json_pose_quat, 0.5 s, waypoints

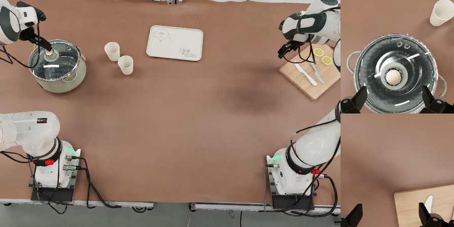R 523 -552 132, 6 2 -100, 53 -85 1, 89. L 429 592 253, 22 -11 -97, -45 -89 0, 89. Camera -297 24 1180, 41 0 -91, 3 -100 2
{"right": {"position": [0.523, -0.552, 0.132], "rotation": [0.003, -0.961, -0.275, -0.032], "gripper": 0.089}, "left": {"position": [0.429, 0.592, 0.253], "rotation": [0.027, 0.966, -0.229, 0.119], "gripper": 0.089}}

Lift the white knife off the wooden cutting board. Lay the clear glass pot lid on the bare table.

{"right": {"position": [0.478, -0.694, 0.114], "rotation": [-0.001, -0.965, -0.262, 0.001]}, "left": {"position": [0.428, 0.592, 0.253], "rotation": [0.028, 0.966, -0.229, 0.119]}}
